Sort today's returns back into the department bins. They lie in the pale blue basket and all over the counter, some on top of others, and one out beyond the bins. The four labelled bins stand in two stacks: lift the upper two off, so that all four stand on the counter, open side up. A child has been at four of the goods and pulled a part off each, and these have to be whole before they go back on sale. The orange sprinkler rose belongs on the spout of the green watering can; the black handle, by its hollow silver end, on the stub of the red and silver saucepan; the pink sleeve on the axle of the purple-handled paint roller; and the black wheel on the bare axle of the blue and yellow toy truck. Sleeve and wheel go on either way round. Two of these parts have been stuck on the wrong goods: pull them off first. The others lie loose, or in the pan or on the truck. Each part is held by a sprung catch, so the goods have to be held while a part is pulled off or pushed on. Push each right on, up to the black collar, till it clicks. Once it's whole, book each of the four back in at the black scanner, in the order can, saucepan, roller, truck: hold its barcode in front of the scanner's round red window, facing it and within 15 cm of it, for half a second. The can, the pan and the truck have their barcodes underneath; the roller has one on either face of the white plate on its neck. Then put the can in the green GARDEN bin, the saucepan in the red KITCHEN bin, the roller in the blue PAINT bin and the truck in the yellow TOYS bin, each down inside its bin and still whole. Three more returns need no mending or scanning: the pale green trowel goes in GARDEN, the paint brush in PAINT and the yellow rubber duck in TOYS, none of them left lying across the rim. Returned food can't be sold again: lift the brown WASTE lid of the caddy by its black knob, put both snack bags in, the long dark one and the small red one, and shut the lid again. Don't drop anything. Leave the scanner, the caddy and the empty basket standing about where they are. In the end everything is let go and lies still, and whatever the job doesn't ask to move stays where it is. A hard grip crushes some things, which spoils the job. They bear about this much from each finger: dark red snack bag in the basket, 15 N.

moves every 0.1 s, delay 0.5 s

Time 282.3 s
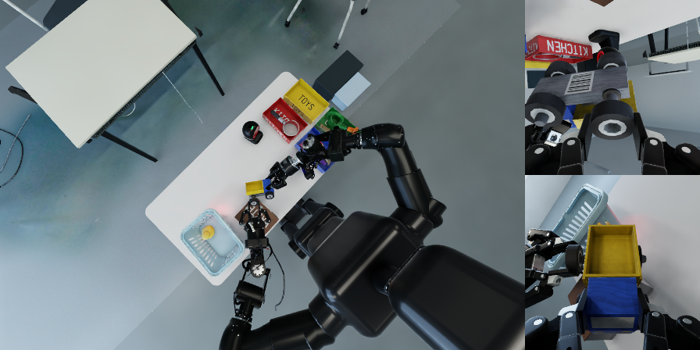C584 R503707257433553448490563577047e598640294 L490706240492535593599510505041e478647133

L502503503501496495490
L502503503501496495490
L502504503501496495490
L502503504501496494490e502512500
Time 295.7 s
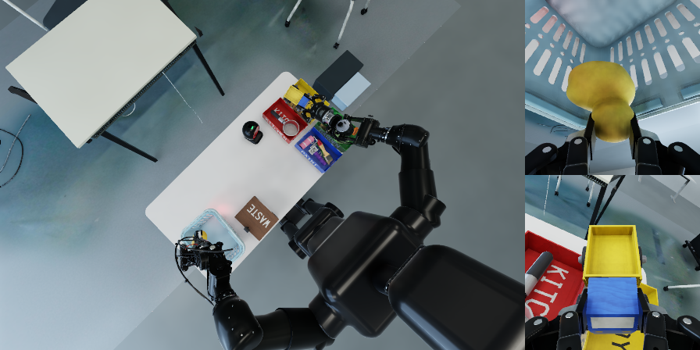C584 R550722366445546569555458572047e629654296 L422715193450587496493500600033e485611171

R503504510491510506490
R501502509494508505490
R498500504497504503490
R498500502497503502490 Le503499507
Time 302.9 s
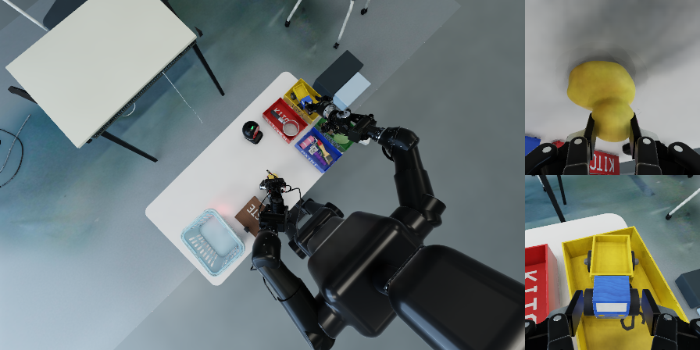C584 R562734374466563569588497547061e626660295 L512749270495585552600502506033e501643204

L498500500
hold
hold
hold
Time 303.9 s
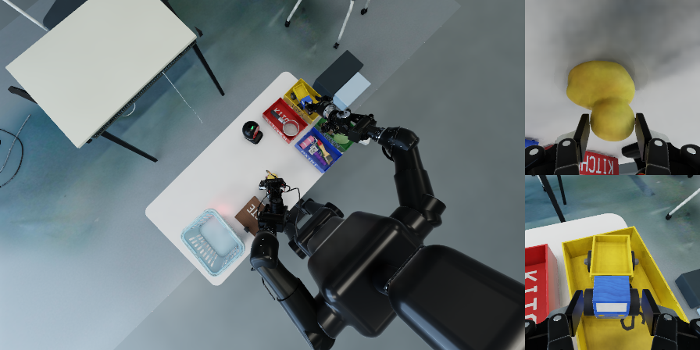C584 R562734374466563569588497547061e626660295 L512750270495585552600502506047e499645203

L499494496
L499492498
L500491498
L499491498e493499493
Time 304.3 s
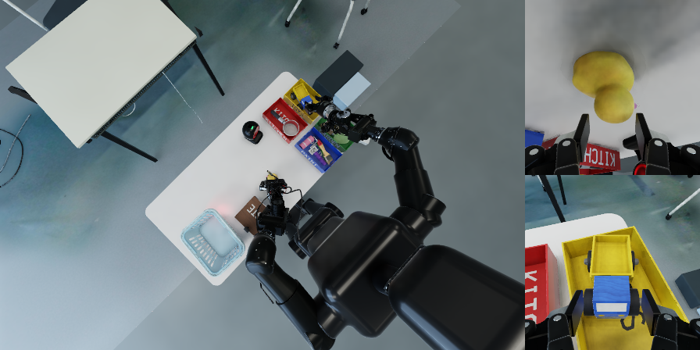C584 R562734374466563569588497547061e626660295 L512745269495585553600503505047e496642201

L499493500e493502493
L499499499
hold
hold
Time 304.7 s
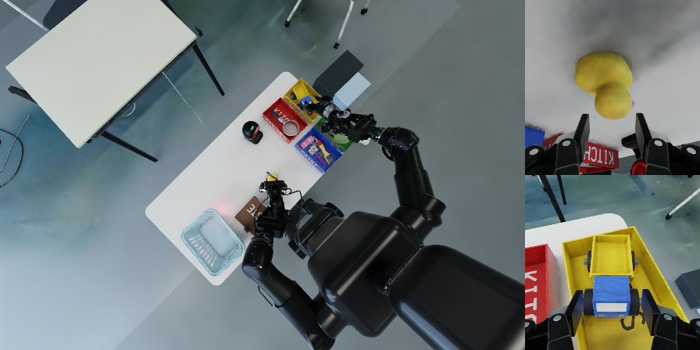C584 R562734374466563569588497547061e626660295 L512743267495585552600502506047e494641198

hold
hold
R493501486499496498507 L491491491
R485502473498492497507 L482483483
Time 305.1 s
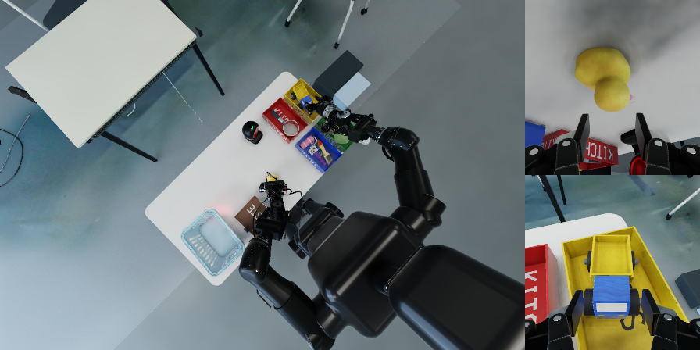C584 R562734374466563569588497547061e626660295 L512741267495585552600502506047e492640196

R482502469497490497505 L474478481
R485502470497490496500 L475477481
R485501469498490496500 L476477480
R485501469498491497500 L476477480
R485502469498491497500 L475477480
R485502469498490496500 L475477479
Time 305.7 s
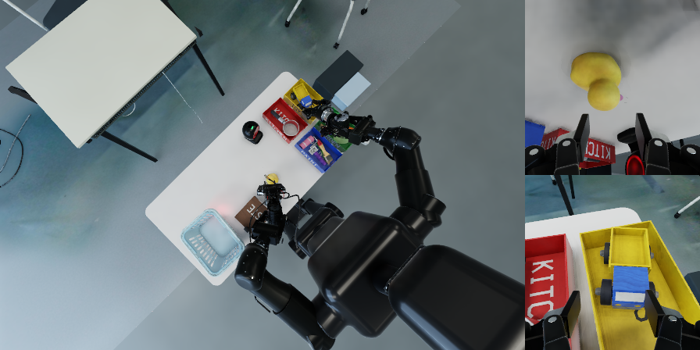C584 R557734367462566565585497553067e627659295 L508737262495585552600502506047e489637192

R485502469498490496500 L476478479
R485501469498491497500 L476478479
R485501467498491497500 L476478479
R485502467498490497500 L476477479
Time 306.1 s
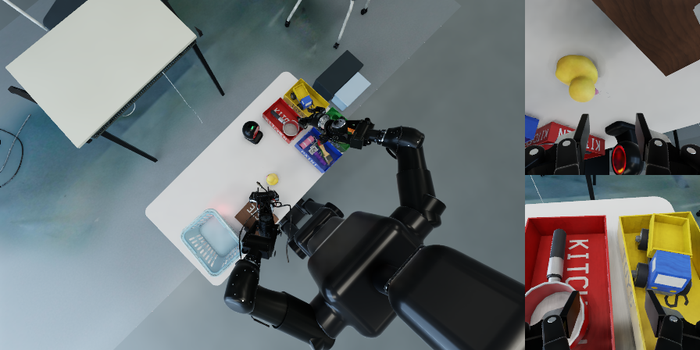C584 R551735354457570557577495564067e628657296 L500729254495585552600502506047e484628183

R484502467498490497500 L485485488
R484502466498491497500 L494493498
R484501466498491498500
R484502465498490498500
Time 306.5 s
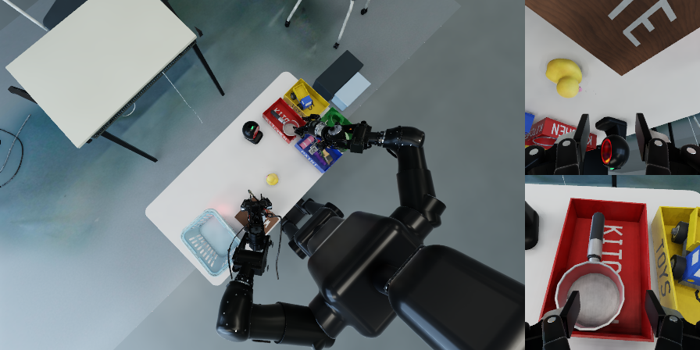C584 R544736341453574548567494574067e627656296 L491721245496585552600502505047e481621172

R485502466499490497500
R484502466499490497500
R484502466498490497500
R485502465498491497500
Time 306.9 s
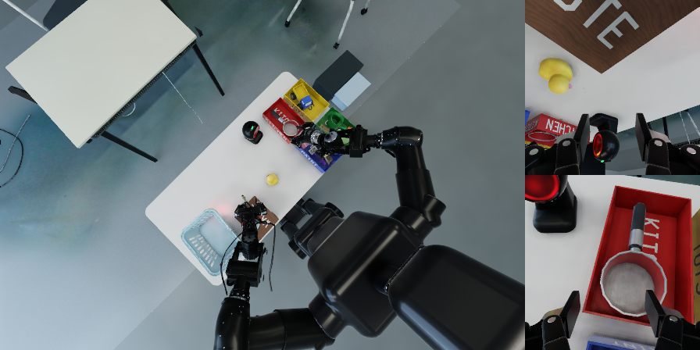C584 R538736327450577540557494582067e625656296 L486717241495585552600502506047e480617164

R485501466499491498500
R484502465499490498500
R485502465499490498500
R485502465498490498500
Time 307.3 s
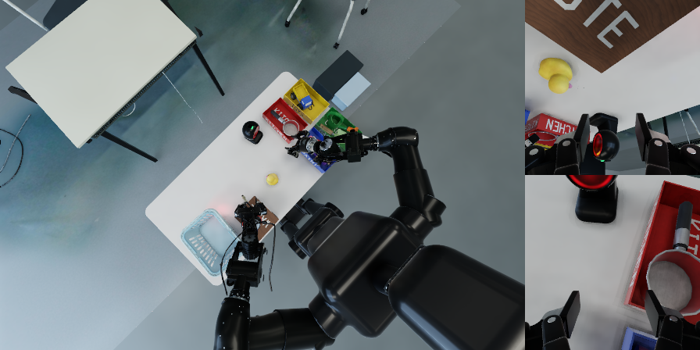C584 R532737314448580531545495589067e621656296 L486717241495585552600502506047e480617164

R485503465498491498500
R485503465499491498500e476494498
R486503465499491497500e474492497
R483500467500490498500
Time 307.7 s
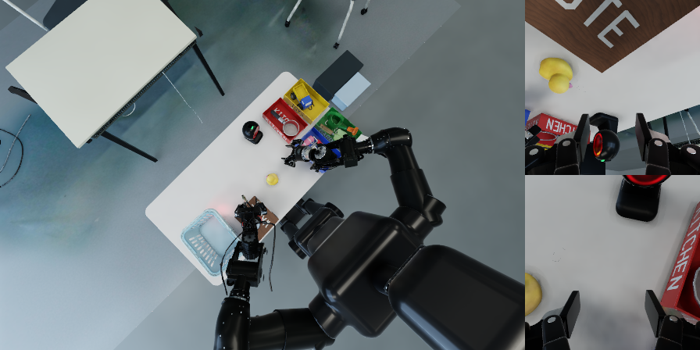C584 R526738300448582522533495594067e616657296 L486717241495585552600502506047e480617164

R485502470499491499500
R489505473499493499500
R491504479500495499500e481494495
R495503487500496499500e484490497
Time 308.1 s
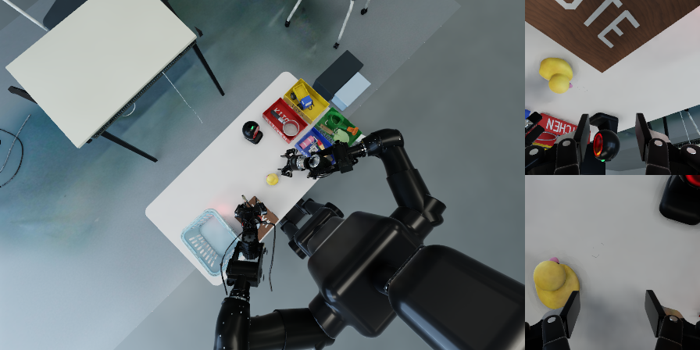C584 R521739286448585514521497598067e608657295 L486717241495585552600502506047e480617165

R494502493501497499500
R494505494501498499500
R496507492
R497507494500498500500
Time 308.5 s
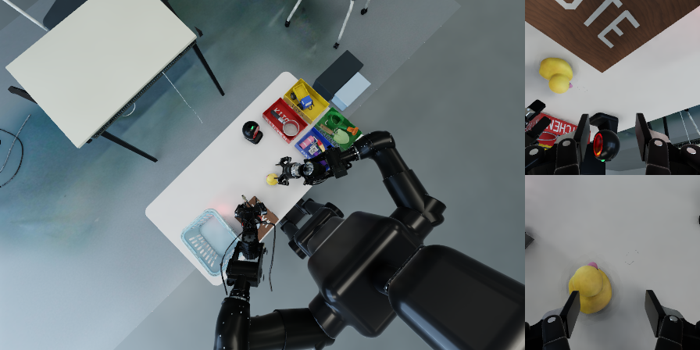C584 R516740275449586507510498599067e601657293 L486717241495585552600502506047e480617165

R498507495e491496497
R499508495499499499500e490495497
R496504495
R496504497500499500500
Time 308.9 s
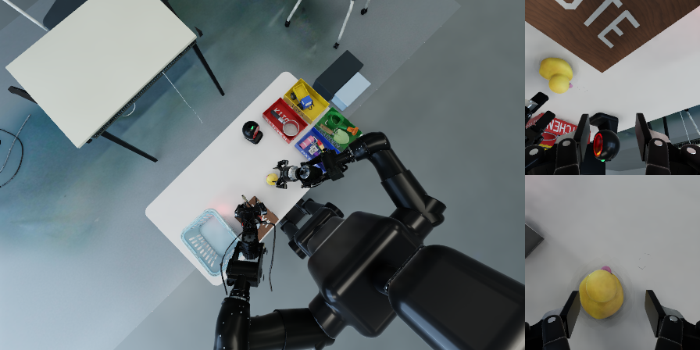C584 R513741271449586505507498600067e596655291 L486717241495585552600502506047e480617165

R499503498
R501502500
R502502500
R502502500
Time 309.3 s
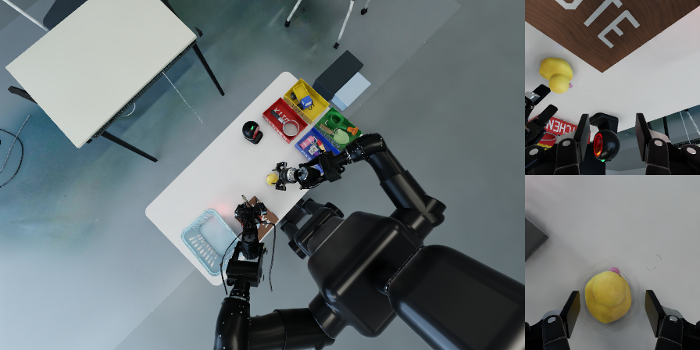C584 R512743269450586504505499600067e593654290 L486717241495585552600502506047e480617165

R502502500
R501502500
hold
hold
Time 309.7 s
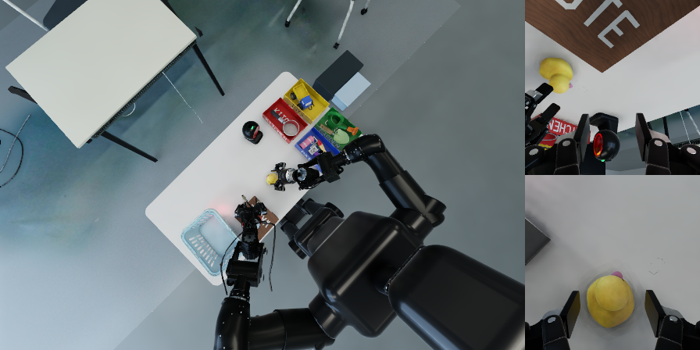C584 R511744268449586503504499600067e592655290 L486717241495585552600502506047e480617165

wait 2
R499505499
R497511498
R496514497
R496514498
R497512498
R497510499
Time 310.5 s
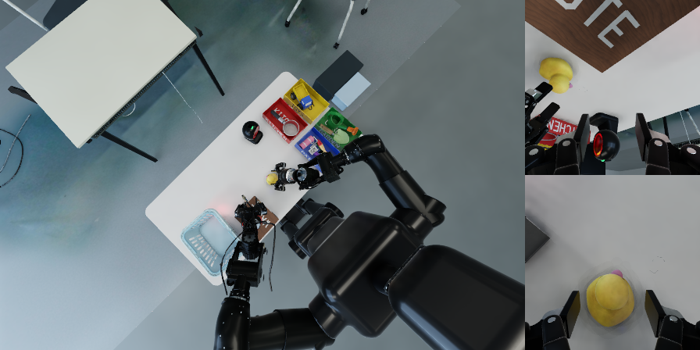C584 R511745268449586503504499600067e592655289 L486717241495585552600502506047e480617165

R498505499500499500460
R499502499500499500460
R500500500500500500460
R500500500500500500462
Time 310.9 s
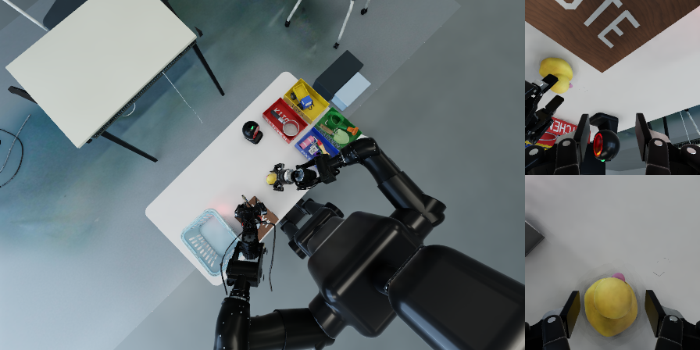C584 R510750268449586503504499600067e590658288 L486717241495585552600502506047e480617165

R500500500500500500470
R500500500500500500470
R500500500500500500470
R500490500
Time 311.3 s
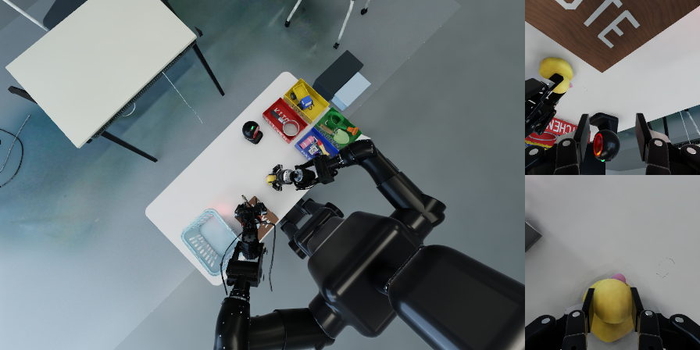C584 R509752268449586503503498600034e589659287 L486717241495585552600502506047e480617165

R500480500
R498473501
R498472503
R498482503
R498491504
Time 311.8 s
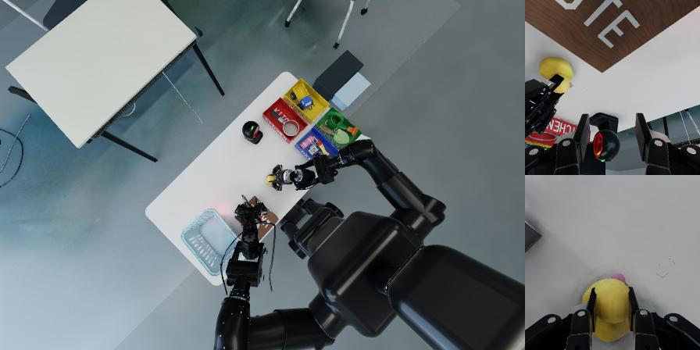C584 R510751268450586503503499600031e589659287 L486717241495585552600502506047e480617165

R499497502
R499498501
R498498501
R498498501
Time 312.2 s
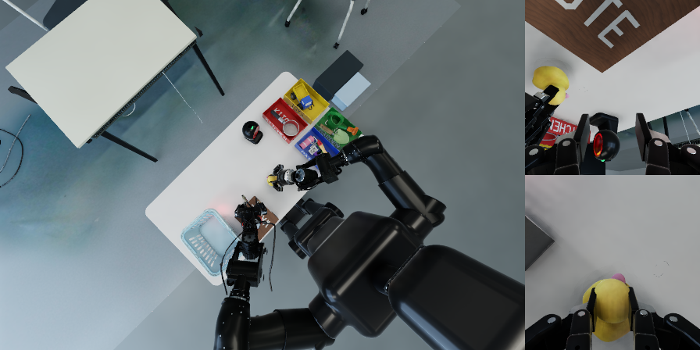C584 R510743267450587503503499600031e590655289 L486717241495585552600502506047e480617165

R499498501
hold
hold
hold
R506496514500504499490
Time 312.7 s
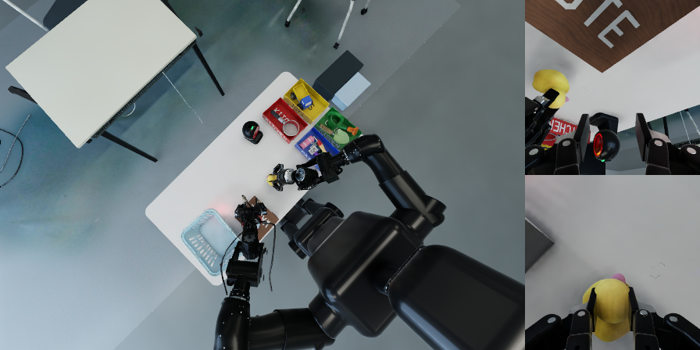C584 R510742268450586503503499600031e591654289 L486717241495585552600502506047e480617165

R513493527500509498490
R516491535500511498490
R511494523500507499490
R511493523500507500490e508486506
R514491527500509499490e509483506
R516489536501510498490
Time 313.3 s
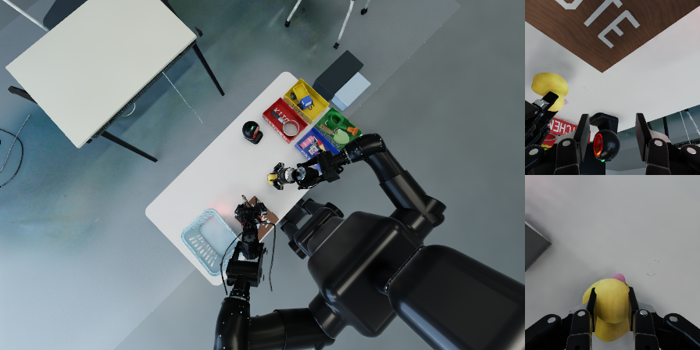C584 R511741271451587505507499600031e592653290 L486717241495585552600502506047e480617165

R510493523501507499490
R511494523500507499490
R514492526499509499490
R517490535501511499490e511483504
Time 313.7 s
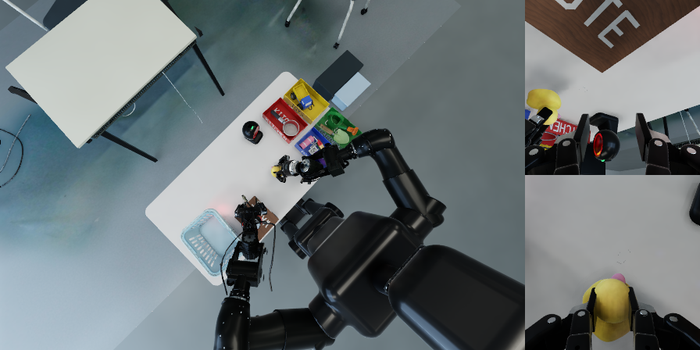C584 R516738281453588510519500598031e597649293 L486717241495585552600502506047e480617165

R511493523501507500490e505484502
R510492523501507500490
R515493527500509499490
R519493535501511499490
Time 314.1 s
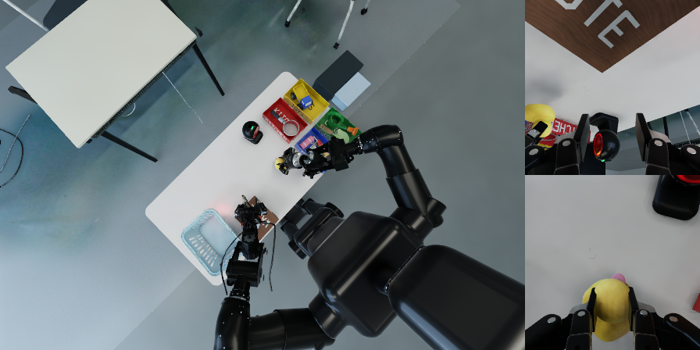C584 R521735291456589515530499595031e601645295 L486717241495585552600502506047e480617165

R513495524500508499490
R513497523500508499490
R516497528500510499490e506492501
R520497534501512499490e508492501
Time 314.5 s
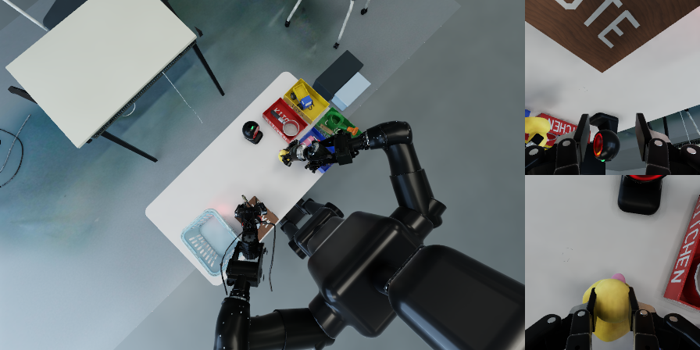C584 R526732301459589520542499591031e604640296 L486717241495585552600502506047e480617165

R512497523501508500490
R513499522501508500490
R518500528500510499490
R523501534501513499490
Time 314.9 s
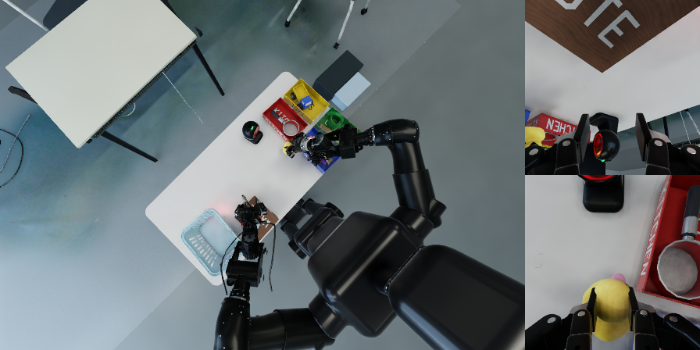C584 R532730312463590525553498585031e608638297 L486717241495585552600502506047e480617165

R516502522500509499490
R516503521500508499490
R519502526500510500490
R524502532501512500490
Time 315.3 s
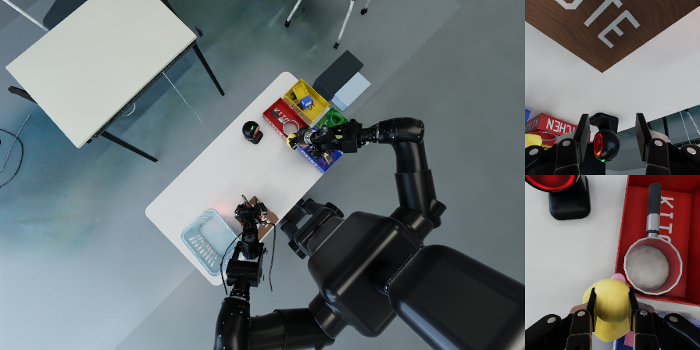C584 R537729322467590530564497577031e610636297 L486717241495585552600502506047e480617165

R516503521501508499490
R516503521501509499490
R519503525500511500490
R523503530501512500490
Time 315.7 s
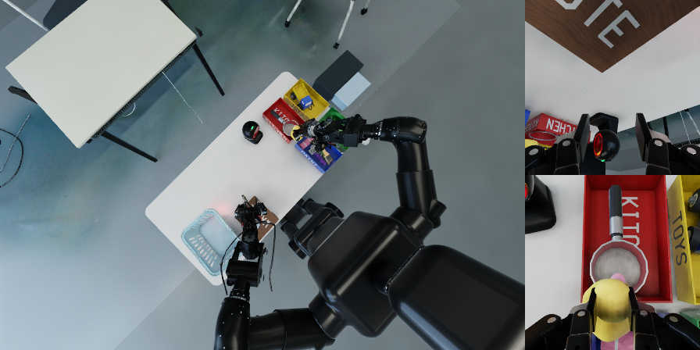C584 R543729333472589535574497567031e612637298 L486717241495585552600502506047e480617165

R516503520501508499490
R516503520500508499490
R519502524501510500490e504513500
R521502527502512500490e505514500
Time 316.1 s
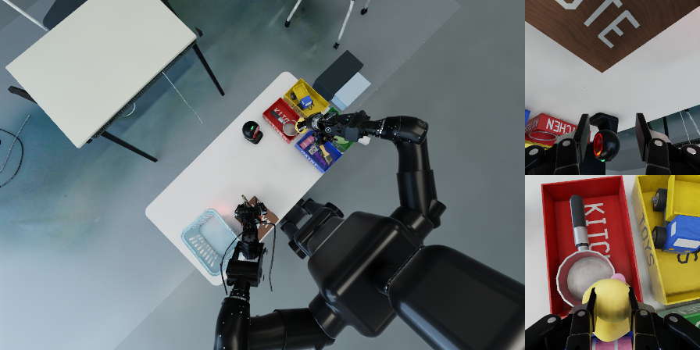C584 R550729343477589539583496556031e614638298 L486717241495585552600502506047e480617165

R519506518500509500490
R515505514500507500490
R511503513500506500490
R511502512501506500490
